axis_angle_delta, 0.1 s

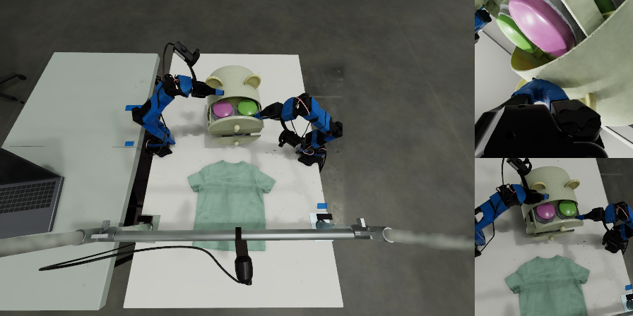R 42 -86 210, 11 73 -68, -33 67 66, 0. L 114 66 242, 33 -82 -47, 56 57 -60, 0. Camera -275 -21 671, 33 1 -94, 6 -100 1

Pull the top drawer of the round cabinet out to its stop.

right position: -1.8 -0.1 -0.1; rotation: 0.07 -0.01 1.00 2.5
left position: 0.0 0.0 -1.1; rotation: 0.94 -0.17 -0.31 0.1
